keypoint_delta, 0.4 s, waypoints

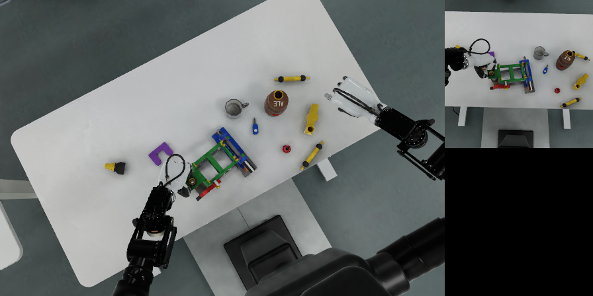R 324 1140 253, -35 92 -15, -73 -18 66, 32, tips -67 131 180, -67 178 195, -65 125 143, -84 131 131, -103 137 120. L -94 1252 33, 50 85 -17, 2 19 98, 28, tips 38 112 195, 42 173 210, 45 124 155, 66 127 146, 87 134 139. Camera 1395, 0 99 11, 100 0 0

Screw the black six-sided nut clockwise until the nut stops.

R499500501506501497498500502t500502499 L507500517491495442481505498
